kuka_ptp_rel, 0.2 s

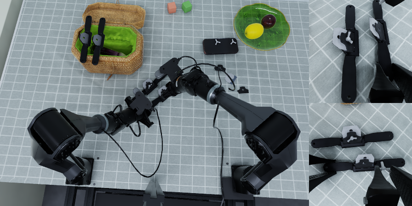R joints 40 108 -70 -3 36 1, 324 -25 69, 31 20 -93, 65 -76 5, 22. L joints -41 99 -23 5 -26 -2, 249 64 14, 48 -50 -72, -72 -69 0, 24. Camera -4 32 878, 30 1 -95, 5 -100 0

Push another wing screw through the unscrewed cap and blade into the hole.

R: PTP_REL {A1 1.25, A2 1.15, A3 -1.82, A4 0.92, A5 2.73, A6 -0.57}
R: GRIP(16.5)
L: GRIP(0.3)
